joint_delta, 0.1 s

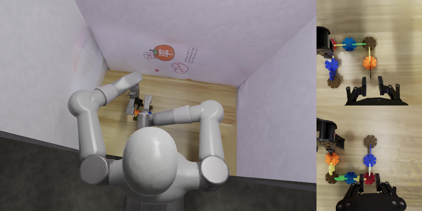R joints 73 4 -108 -95 142 -14 -78, 345 61 67, 36 -4 -93, -4 -100 2, 23. L joints -89 17 126 -62 5 -55 -53, 421 146 63, -24 3 -97, 10 99 0, 23. Camera 18 -10 1261, 32 1 -95, 3 -100 0

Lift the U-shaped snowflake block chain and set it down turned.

R463503513519474487497499 L518491498516515499511499
